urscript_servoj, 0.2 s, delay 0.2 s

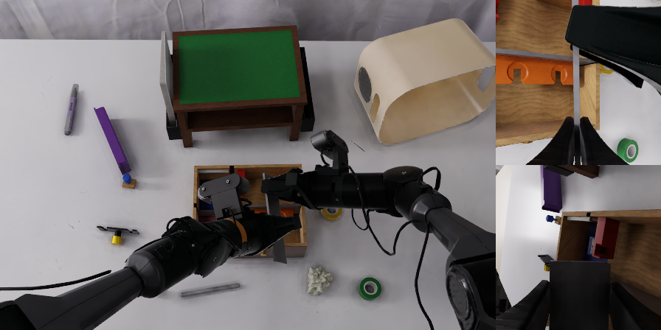R joints 5 114 -62 87 52 -54, 376 -36 116, 22 85 -48, 15 -52 -84, 43. L joints -47 98 -59 -13 17 -44, 303 -24 120, 40 -47 -78, 4 -85 53, 4. Camera -9 8 972, 45 1 -89, 2 -100 0
servoj([0.0938, 1.9934, -1.0831, 1.5155, 0.9060, -0.9385]) # right
rq_move(144) # right
servoj([-0.8286, 1.7148, -1.0367, -0.2233, 0.2893, -0.7667]) # left
rq_move(245) # left

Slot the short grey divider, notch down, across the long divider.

rq_move(105) # right
servoj([-0.8277, 1.7149, -1.0367, -0.2275, 0.2893, -0.7619]) # left
rq_move(255) # left
